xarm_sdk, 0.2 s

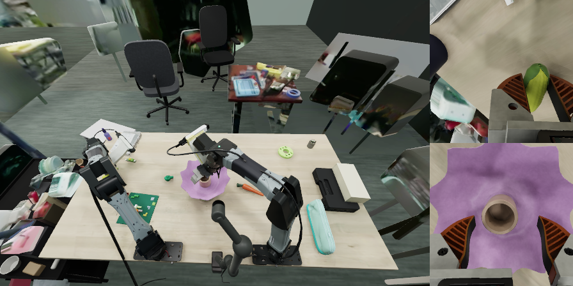R 288 53 185, 24 26 -94, 73 -68 0, 90. L 370 606 33, 11 26 -96, -66 -70 -27, 33. Camera -130 -7 877, 66 3 -75, 3 -100 -1
right.set_servo_cartesian([288.3, 52.9, 185.0, -179.8, -20.5, 46.9])
right.set_gripper_position(703)
left.set_servo_cartesian([370.1, 606.4, 33.4, -164.6, 5.5, -41.9])
left.set_gripper_position(260)

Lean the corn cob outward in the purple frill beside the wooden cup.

right.set_servo_cartesian([291.5, 5.8, 206.9, -182.0, -25.5, 40.5])
right.set_gripper_position(704)
left.set_servo_cartesian([376.7, 565.3, 85.2, -162.5, 1.9, -43.6])
left.set_gripper_position(222)
